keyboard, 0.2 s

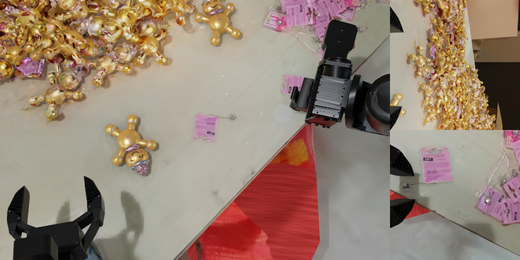R 232 900 381, 7 96 28, 96 0 -26, 33. L -229 780 204, -17 24 96, 99 1 17, 94. Camera 920, 0 94 35, 100 0 0

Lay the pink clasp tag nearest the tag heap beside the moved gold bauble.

R> d1 f3 x5
